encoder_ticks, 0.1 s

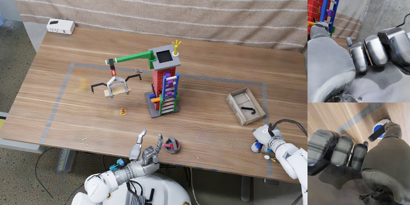R joints -82 -57 27 -104 -58 35 31, 449 -479 76, 10 -41 -91, -97 -24 0, 54, tips -55 -131 236, -52 -196 236, -20 -143 134, 1 -143 131, 21 -149 124. L joints 95 0 10 -128 -134 28 40, 390 -14 196, 85 -17 49, -5 -97 -25, 48, tips -70 137 220, -69 196 221, -32 149 122, -11 151 120, 9 156 112. Camera 32 -62 1116, 47 6 -88, 12 -99 0
1110,1404,2354,870,1388,2442,2396,54,-55,-131,236,-52,-196,236,-20,-143,134,1,-143,131,21,-149,124,3128,2053,2162,588,528,2361,2505,48,-70,137,220,-69,196,221,-32,149,122,-11,151,120,9,156,112

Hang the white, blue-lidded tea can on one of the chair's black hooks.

1116,1405,2341,882,1377,2441,2381,57,-55,-131,236,-52,-196,236,-20,-142,135,1,-143,131,21,-149,124,3128,2053,2162,588,528,2361,2505,51,-69,138,220,-69,195,221,-32,149,122,-11,151,120,9,156,112
